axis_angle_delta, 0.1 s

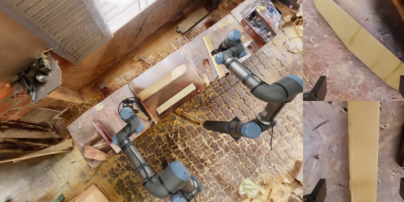R 618 -714 78, 0 0 -100, 38 92 0, 88. L 755 209 101, 10 -5 -99, -66 -75 -3, 87. Camera 588 119 1370, 8 -8 -99, -67 -74 0

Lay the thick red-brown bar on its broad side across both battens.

right position: 0.0 0.0 0.0; gripper: 8.8
left position: 1.1 10.7 -0.1; rotation: -0.09 -0.12 0.99 14.4; gripper: 8.8
